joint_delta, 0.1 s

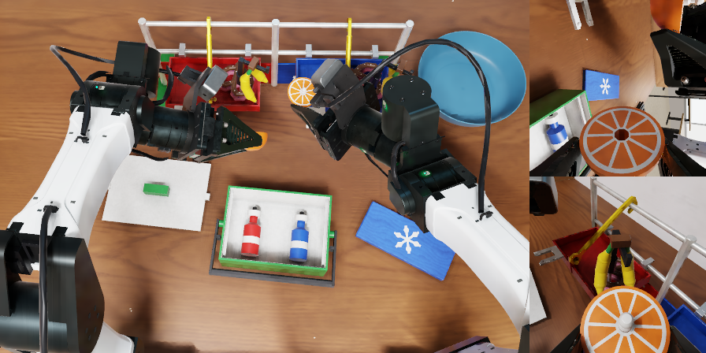R joints 23 85 52 10 -25 -17, 392 -26 221, 62 69 -37, 76 -64 9, 45. L joints -6 99 74 -53 64 -4, 327 65 207, 1 -90 -43, -19 -43 89, 45. Camera 28 32 901, 33 1 -94, 1 -100 -1

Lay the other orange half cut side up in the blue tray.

R519527573412558591497 L530533553467459657498
